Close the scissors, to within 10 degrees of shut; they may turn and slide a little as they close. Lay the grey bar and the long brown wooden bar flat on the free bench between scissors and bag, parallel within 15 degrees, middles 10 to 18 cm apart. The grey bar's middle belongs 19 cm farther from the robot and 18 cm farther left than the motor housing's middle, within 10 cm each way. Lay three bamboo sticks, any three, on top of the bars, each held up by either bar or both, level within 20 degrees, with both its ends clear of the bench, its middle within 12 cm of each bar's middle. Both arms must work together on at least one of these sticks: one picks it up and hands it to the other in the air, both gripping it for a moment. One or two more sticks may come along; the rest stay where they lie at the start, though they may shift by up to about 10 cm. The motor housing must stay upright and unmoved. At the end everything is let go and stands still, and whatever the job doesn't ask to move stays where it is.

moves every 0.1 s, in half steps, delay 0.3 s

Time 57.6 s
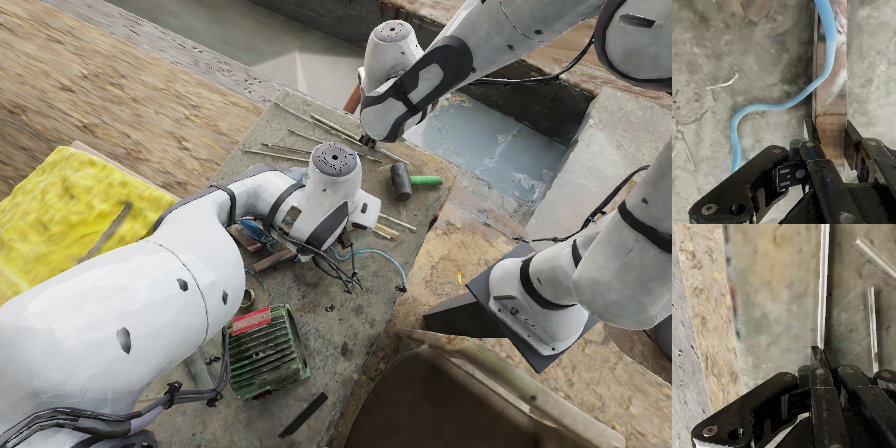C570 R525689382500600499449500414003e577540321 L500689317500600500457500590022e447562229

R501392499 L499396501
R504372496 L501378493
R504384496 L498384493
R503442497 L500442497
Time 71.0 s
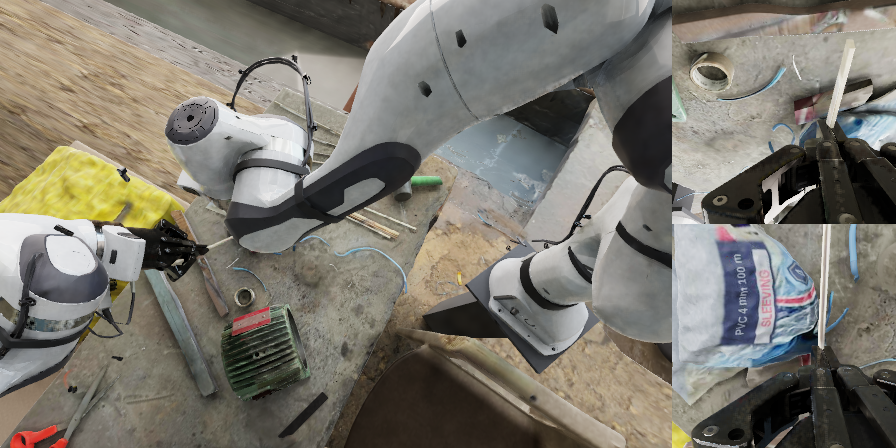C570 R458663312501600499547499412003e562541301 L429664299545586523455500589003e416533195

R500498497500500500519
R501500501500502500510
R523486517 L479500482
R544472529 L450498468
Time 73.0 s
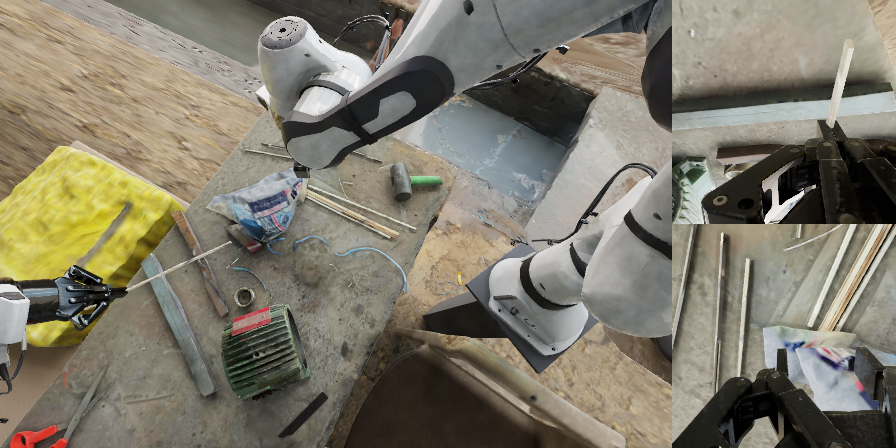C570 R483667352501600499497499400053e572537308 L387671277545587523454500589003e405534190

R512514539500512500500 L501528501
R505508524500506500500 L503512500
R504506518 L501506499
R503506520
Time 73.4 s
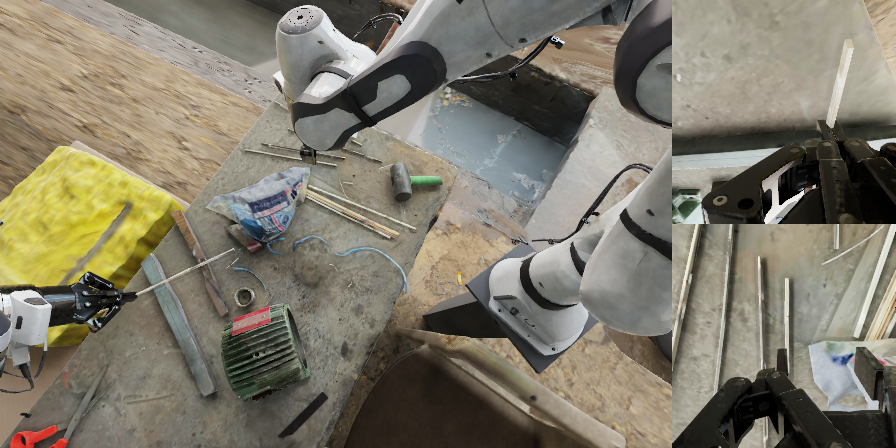C570 R487670363500600499483499401053e571539312 L385682277545587523454500589003e398539194

R506508525 L500500500
R505508521 L501502501
R502506516
R502506516 L503502500
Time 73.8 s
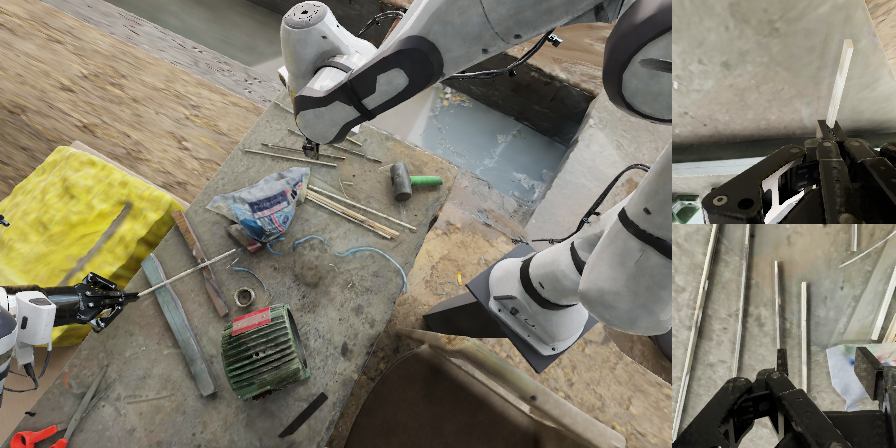C570 R488671367501600499481499402053e571540314 L385684277545587523454500589003e397540195

R503506517
R503506517 L501500499
R502504510 L501502499501500499519
R497502506 L501502499501500499519
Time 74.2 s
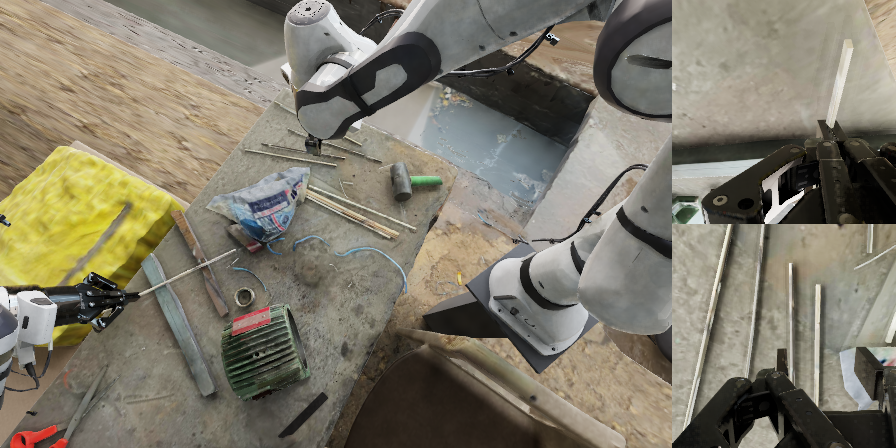C570 R489672370501600499481499402053e571541315 L385684277545587523454500589003e397540195

R497502503 L501500499500500500517
R497502503 L500498500500500500507
R499502501
hold
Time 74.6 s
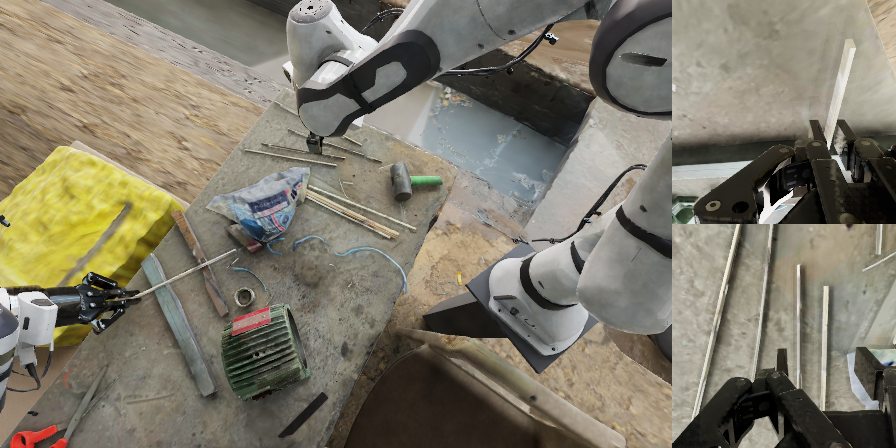C570 R490673371501600499481499402053e571541316 L385685277545586523454500589019e397540195

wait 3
R500524500
R500546500
R500560500
R499554501
R499540501 L496472496
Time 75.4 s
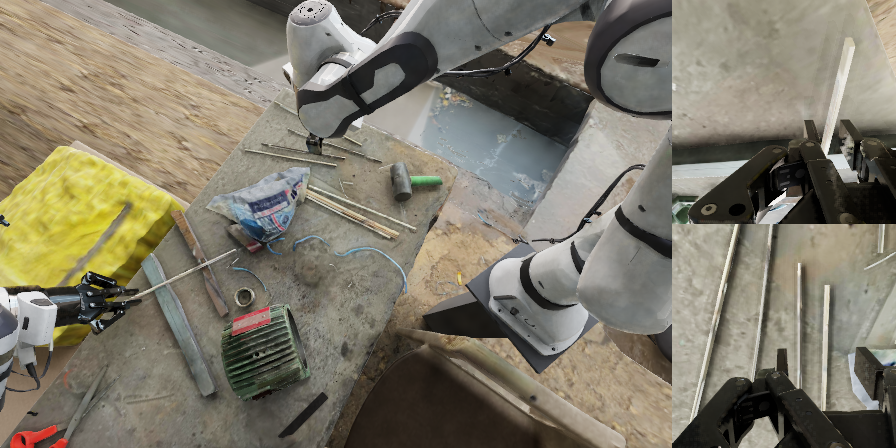C570 R490675371500600498482499402053e570543317 L385685277545586523454500589022e397540195

R499536501 L490444493
R500524500 L487426487
R500512500 L490434485
R500504500 L490442485
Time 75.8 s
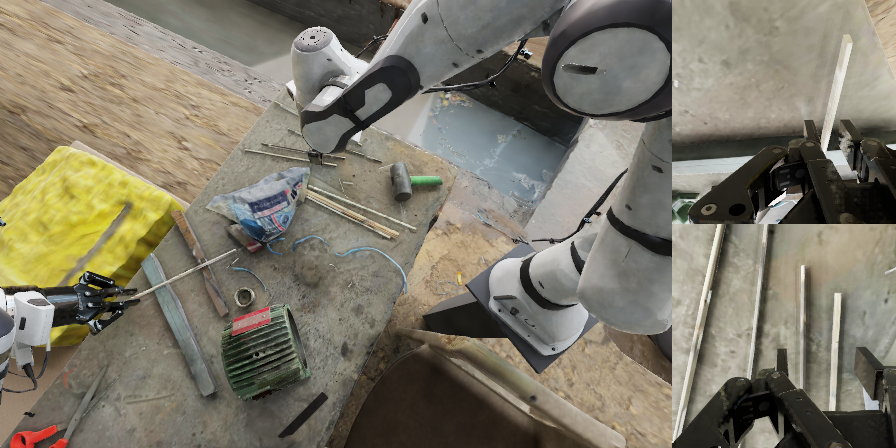C570 R489686371500600498482498402053e566547320 L385681277545586523454500589022e398539194

R501504501 L487438485
R501504501501502499460 L486436480
R500502503501502499460 L487438479
R499500501501500499460 L487440479
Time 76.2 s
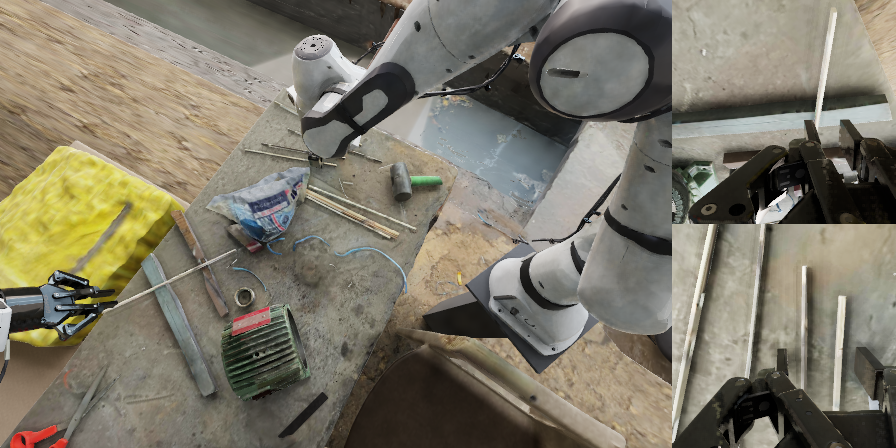C570 R489689371500600498482498402053e564549321 L382667274545586523454500589022e407532187

R501500501501500499460 L486438480
R501502499501500499467 L486436480
R503504497500500500476 L486438480
R501492496500500500486 L487438482
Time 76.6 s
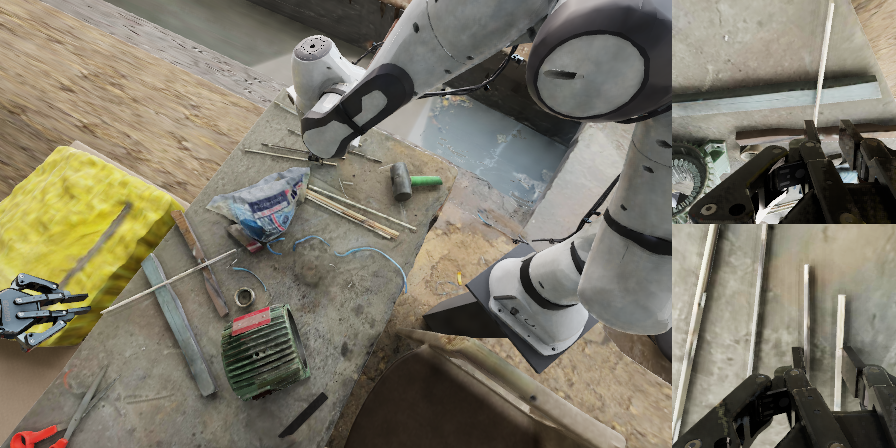C570 R489689372500600499481499402028e564549321 L379654270545586523454500589022e414528180

R503480497500500500493 L487438482
R503432497500500500493 L487436482
R503392497499500499493 L486436480
R504374496 L484438482
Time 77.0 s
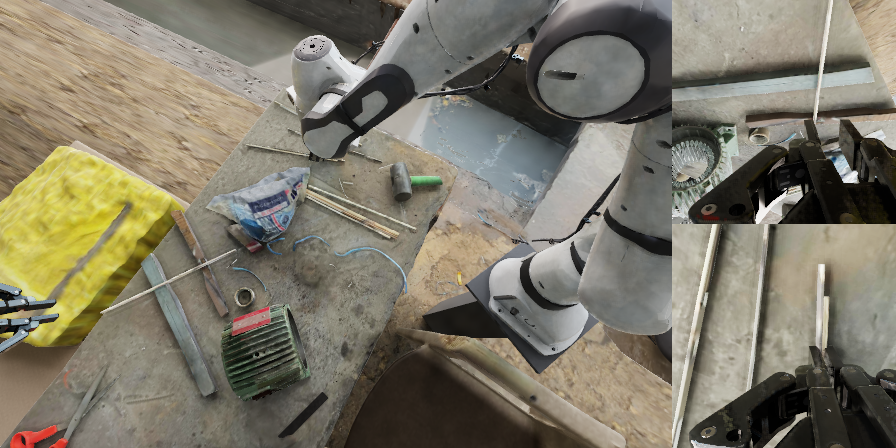C570 R489689372500600499481500402006e565548320 L376641266545586523454500589022e421526175

R504384496 L484438482
R501442499 L493464490
R501484499 L499488499
R501512499 L501506504
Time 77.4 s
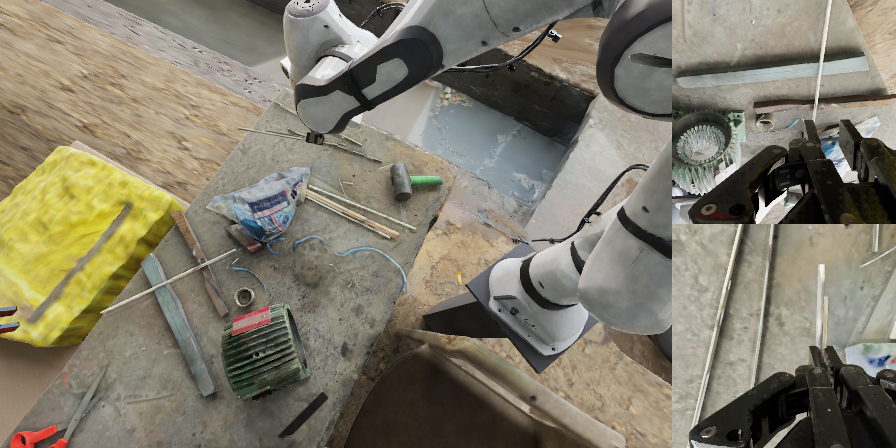C570 R489667372501600499481500402006e572540315 L373627261545586523454500589022e426524171

R499506501 L497502506
R500494500 L499500504
R501494499 L499500504
hold
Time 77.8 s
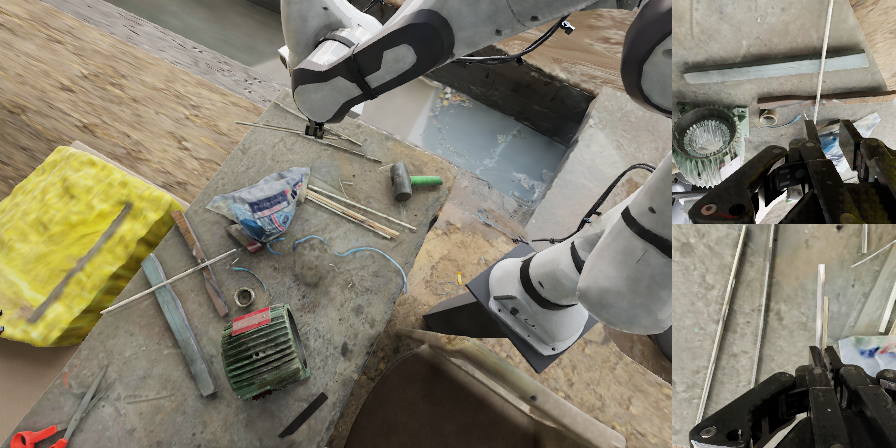C570 R489663371501600499481499402006e574538313 L373625260545586523454501589022e428524170

hold
hold
hold
hold
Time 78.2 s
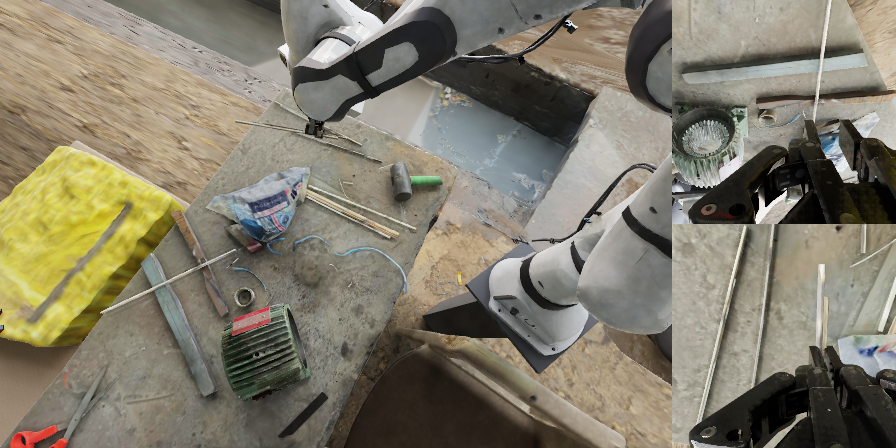C570 R489663371501600499481499402006e574538313 L373624261545586523454500589022e427524170

hold
R483502478501494501493
R467502454501488501493
R458500440500486500493
R461498445500488500493
R464498454501488499493
R463502450501488499493
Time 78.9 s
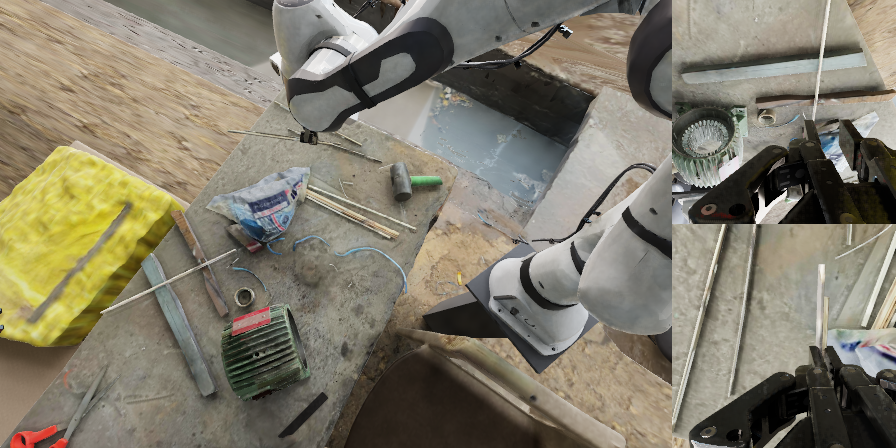C570 R485663365500600499488499401006e573538312 L373624261545586523454500589022e427524170

R460502447500488497493
R461500448499488499493
R460498450500488500493
R461500448501486499493
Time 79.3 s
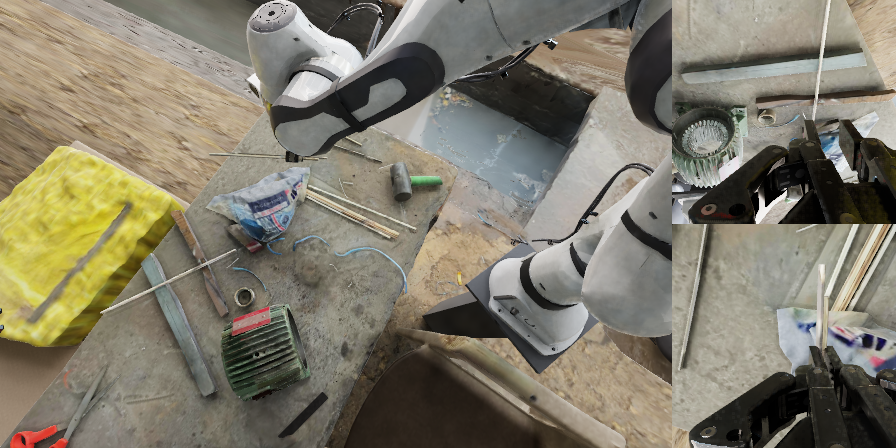C570 R477663353500600499497499400006e570539309 L373624261545586523454500589022e427524170

R461502448501486499493
R461502448501488499493
R461500451500488500493
R463500450501488499493
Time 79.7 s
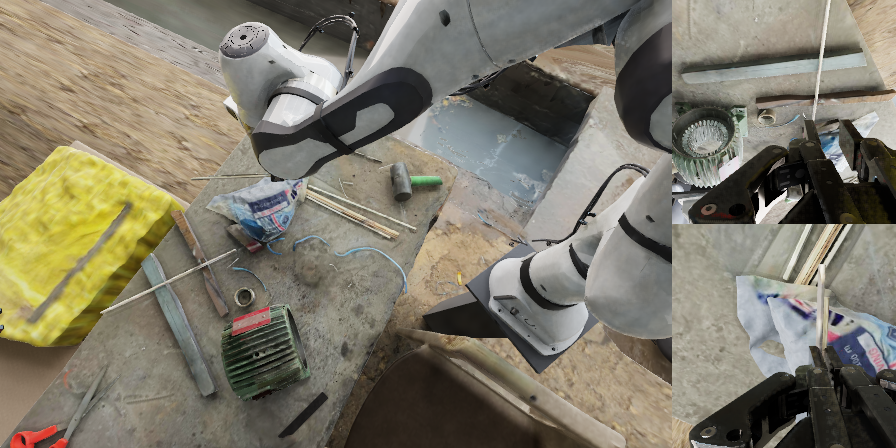C570 R469663342500600499508499400006e567540307 L373624261545586523454500589022e427524170

R460500450501488499493
R460500447501488499493
R460500447500488500493
R461500451500488500493
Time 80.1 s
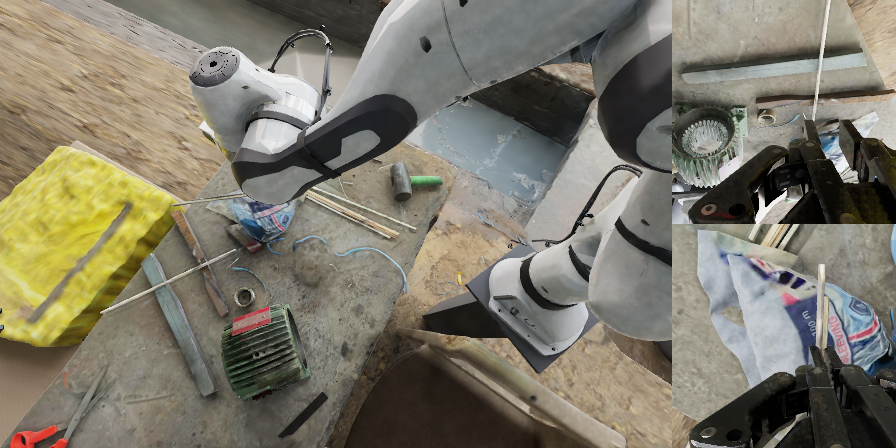C570 R461663331500600499517499402006e563542305 L373624261545586523454500589022e427524170

R461500451501486499493
R460500450500486497493
R460500447500488497493
R460500450501488499493
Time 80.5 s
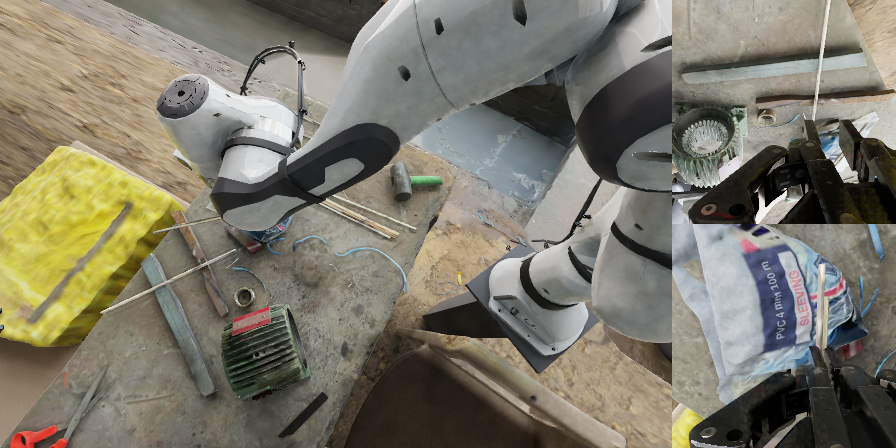C570 R452663319500600499527499404006e559545303 L373624261545586523454500589022e427524170

R460502450501486499493
R460500447500486500493
R460500450500486500493
R461502451501486499493
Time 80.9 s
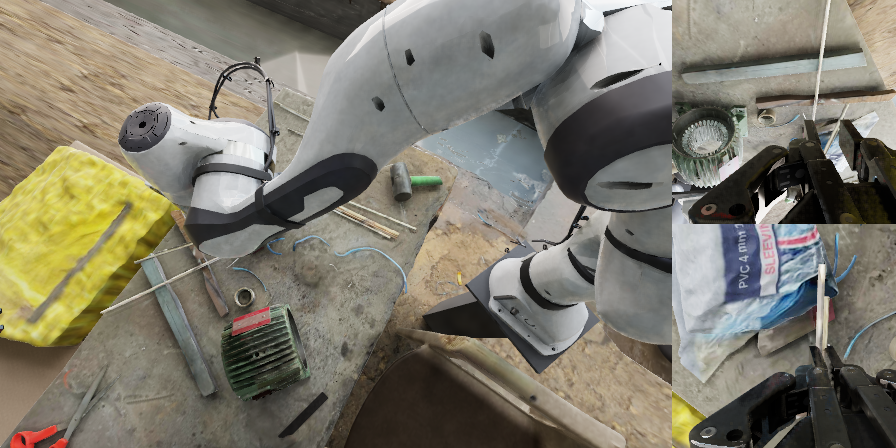C570 R444663308501600499536499407006e553549301 L373624261545586523454500589022e427524170

R461510448501490499493
R460518450
R467534459
R473544468
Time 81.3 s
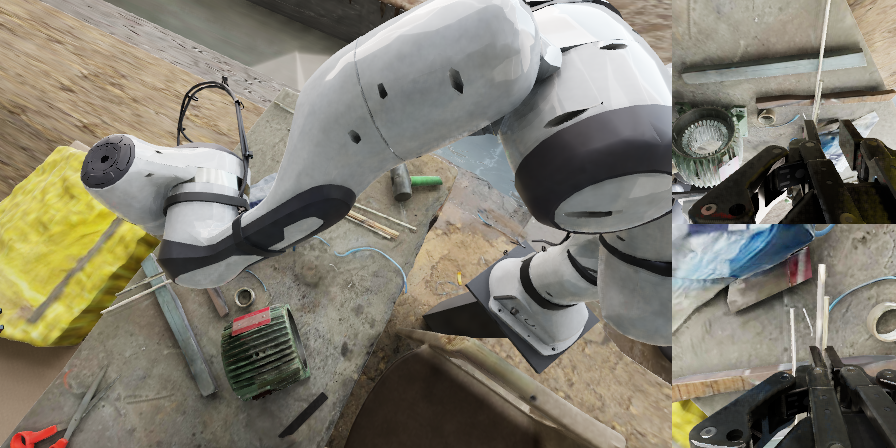C570 R436663296501600499546499411006e548554298 L373624261545586523454500589022e427524170

R483530486
R490530496
R497532500
R496542496
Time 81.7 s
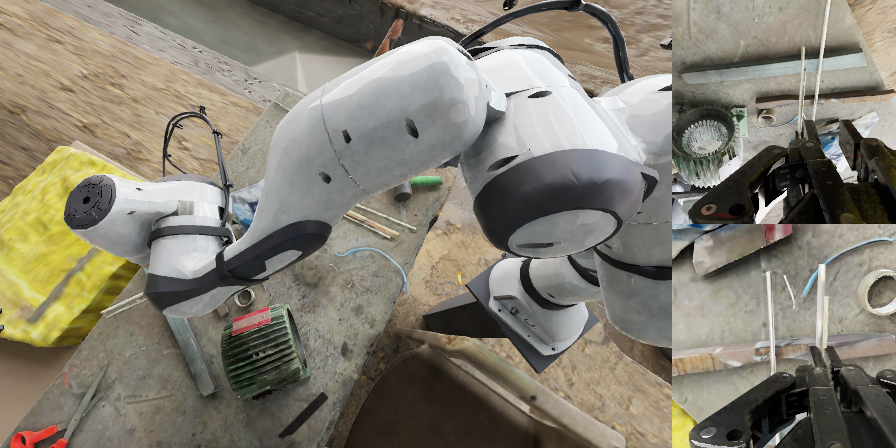C570 R430670288501600499547498412006e542561296 L373624261545586523454500589022e427524170

R494530497
R496516501
R499514501
R500520500
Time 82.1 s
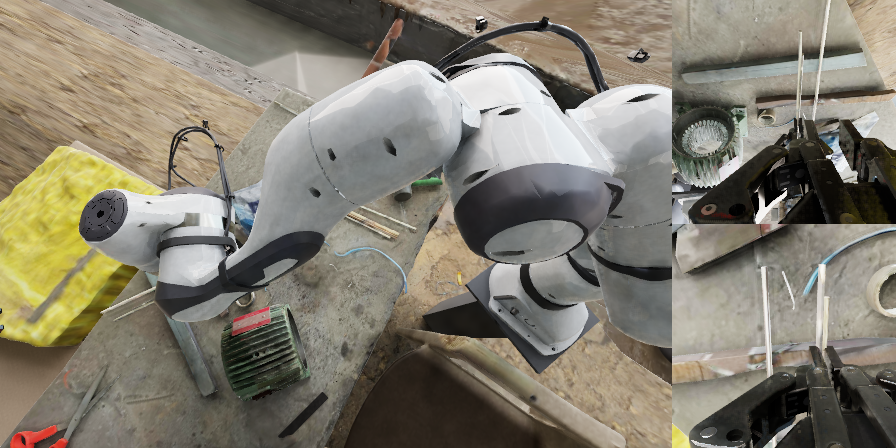C570 R429677287501600499547498412006e540565296 L373624261545586523454500589022e427524170

R497520500
R499514501
R499514501
R499514501
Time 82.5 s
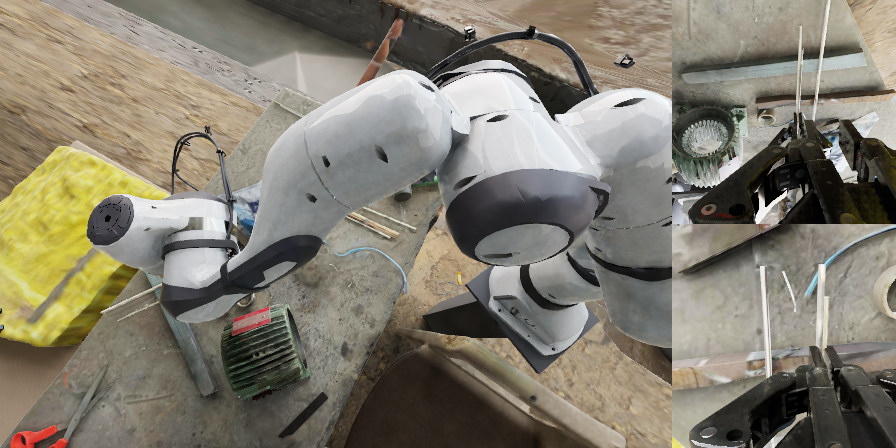C570 R429681287501600499547498412006e539567296 L373624261545586523454500589022e427524170

R497512500
R497506500503498500518
R497502500503498500518
R499500501501500499517
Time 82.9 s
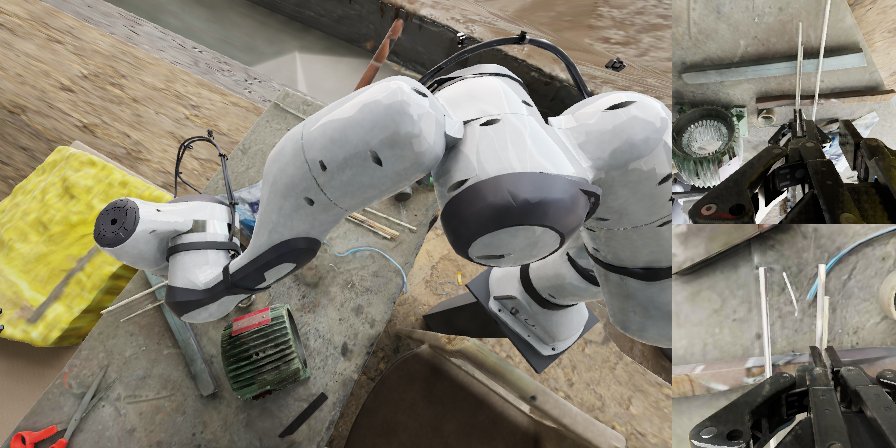C570 R429683287501600499547498412006e538568296 L373624261545586523454500589022e427524170

R500500503501500499509
hold
hold
hold
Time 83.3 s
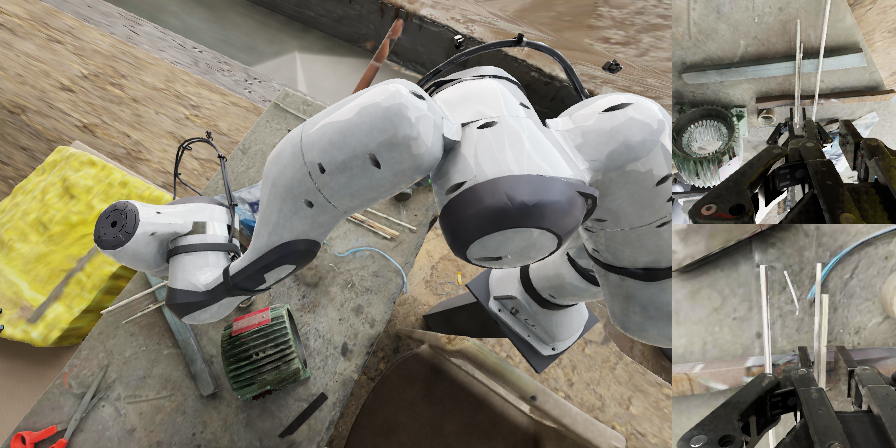C570 R429684287501600499547499412024e538569295 L373624261545586523454500589022e427524170

hold
hold
hold
hold
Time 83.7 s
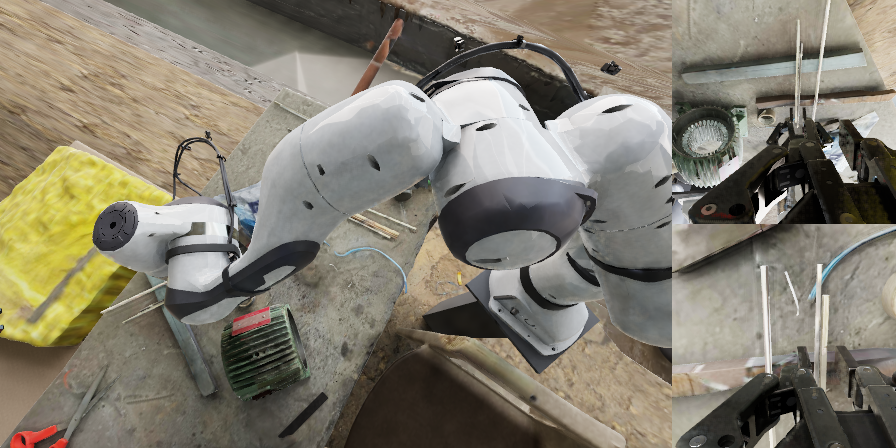C570 R429684287501600500548499412024e538569295 L373624261545586523454500589022e427524170

R501454501
R506408503
R520376508
R533386515
R538406524
R538404524
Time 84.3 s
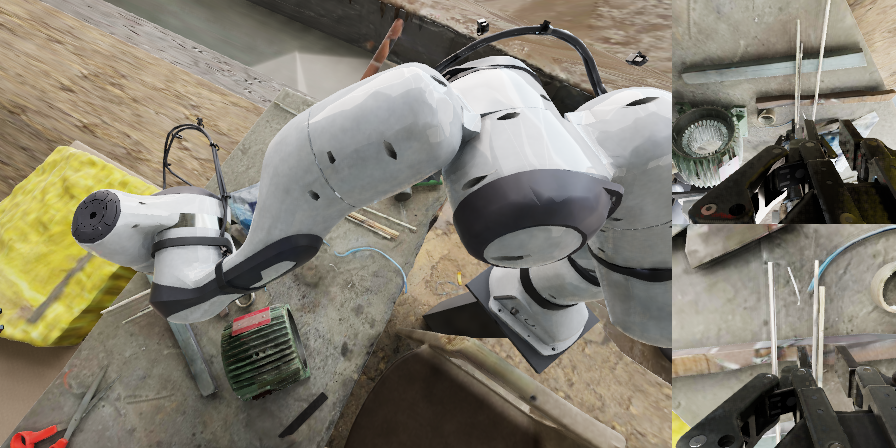C570 R429671288501600500547500412024e541564295 L373624261545586523454500589022e427524170

R527440512
R511484500
R499518496
R497510500
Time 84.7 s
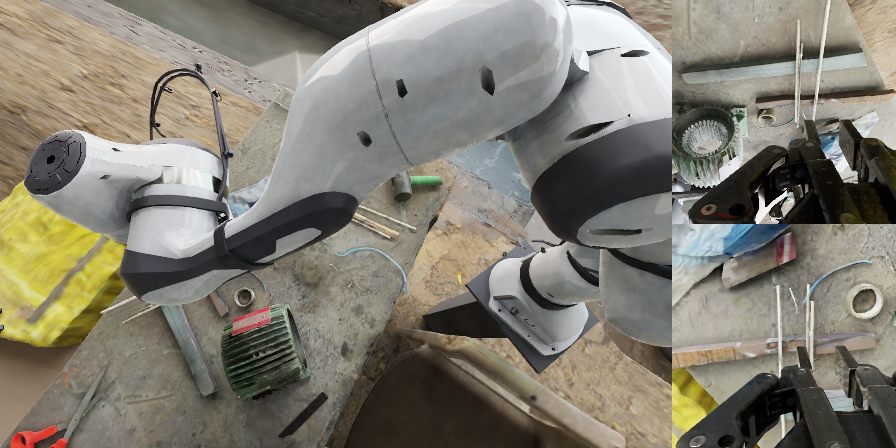C570 R435650292501600500547500412024e550551296 L373624261545586523454500589022e427524170

R500492503
R504496501
hold
hold
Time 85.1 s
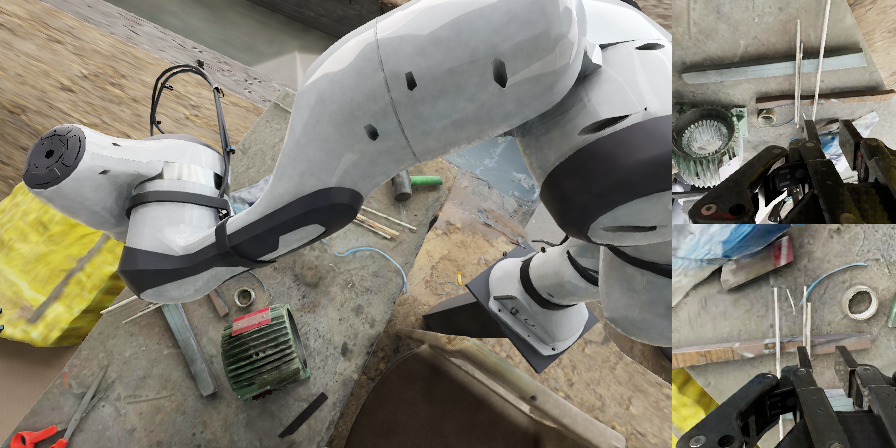C570 R436650292501600500548499412024e551550296 L373624261545586523454500589022e427524170

hold
hold
hold
hold
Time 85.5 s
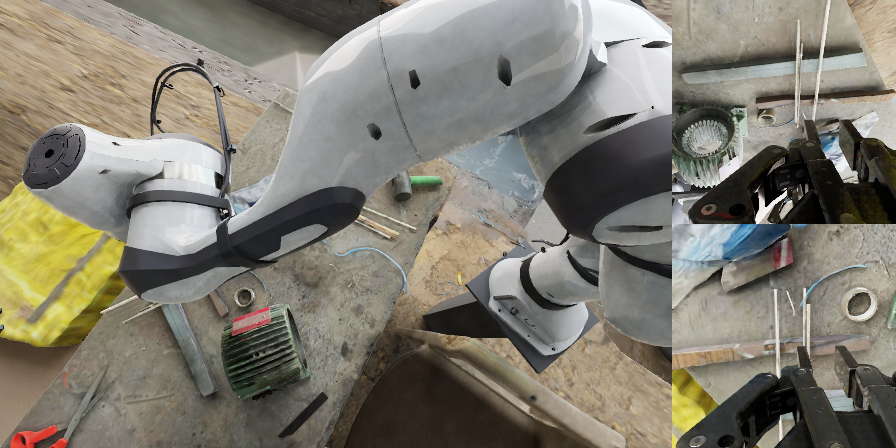C570 R436650292501600500548499412024e551550296 L373624261545586523454500589022e427524170

hold
hold
hold
hold
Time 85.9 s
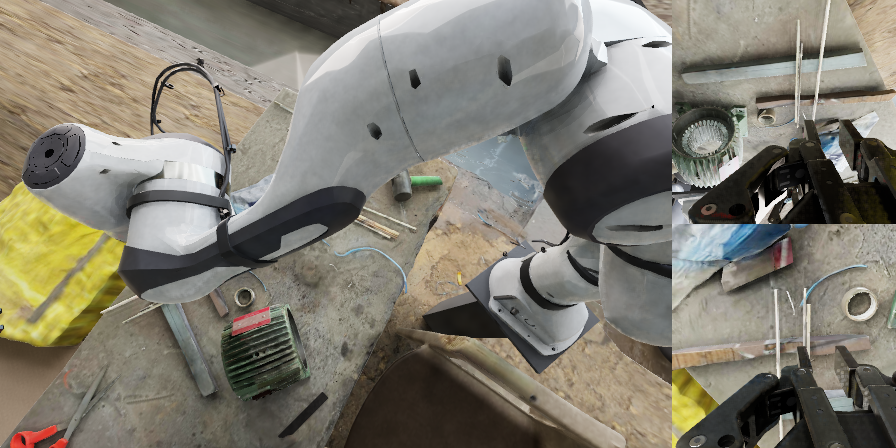C570 R436650292501600500548499412024e551550296 L373624261545586523454500589022e427524170

hold
hold
hold
hold
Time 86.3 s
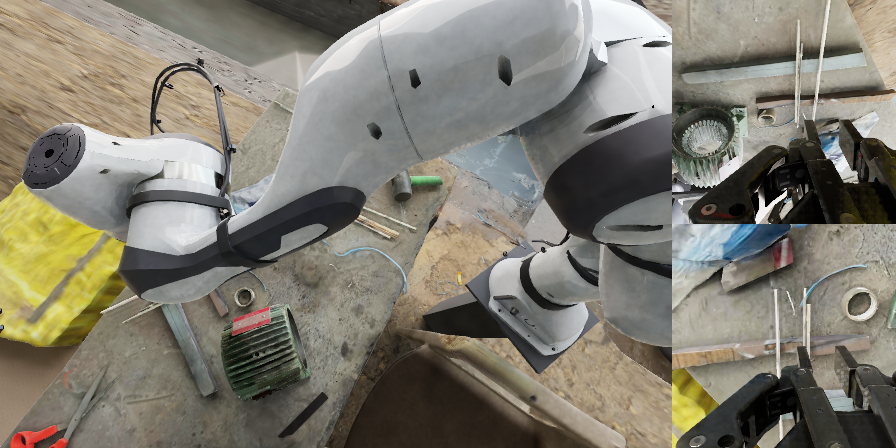C570 R436650292501600500548499412024e551550296 L373624261545586523454500589022e427524170

hold
hold
hold
hold
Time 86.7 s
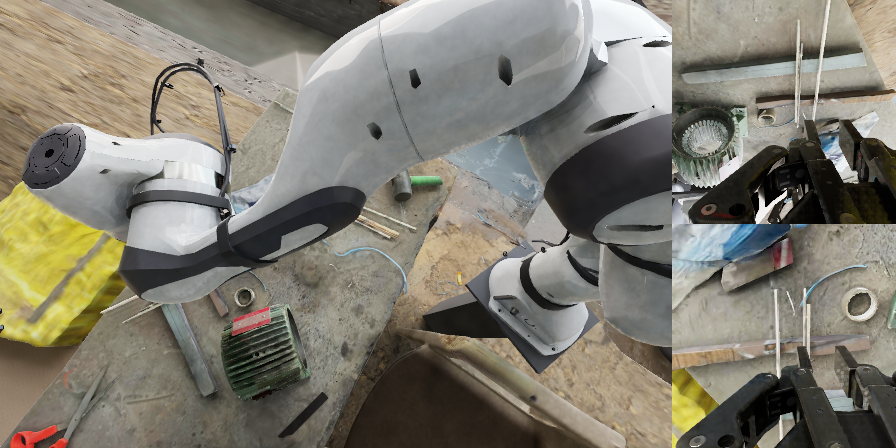C570 R436650292501600500548499412024e551550296 L373624261545586523454500589022e427524170

done
